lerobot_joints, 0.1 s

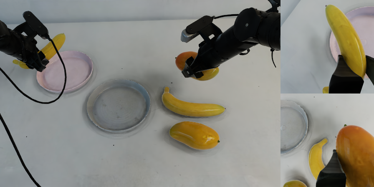R joints 20 116 -87 22 38 -35, 462 -85 101, 39 35 -85, 66 -75 -1, 60. L joints 13 121 -93 -17 38 72, 527 365 90, 53 -10 -84, -66 -67 -34, 37. Camera 1 42 564, 62 3 -78, 1 -100 -4
{"right_j1.pos": 20.4, "right_j2.pos": 115.7, "right_j3.pos": -87.0, "right_j4.pos": 21.7, "right_j5.pos": 37.5, "right_j6.pos": -35.2, "right_grip.pos": 60, "left_j1.pos": 12.7, "left_j2.pos": 120.6, "left_j3.pos": -93.5, "left_j4.pos": -17.3, "left_j5.pos": 38.2, "left_j6.pos": 72.3, "left_grip.pos": 37}

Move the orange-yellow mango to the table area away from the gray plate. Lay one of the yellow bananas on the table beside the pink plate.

{"right_j1.pos": 18.2, "right_j2.pos": 120.2, "right_j3.pos": -95.1, "right_j4.pos": 16.3, "right_j5.pos": 39.0, "right_j6.pos": -26.3, "right_grip.pos": 19, "left_j1.pos": 16.6, "left_j2.pos": 123.7, "left_j3.pos": -99.4, "left_j4.pos": -14.2, "left_j5.pos": 40.2, "left_j6.pos": 67.8, "left_grip.pos": 0}
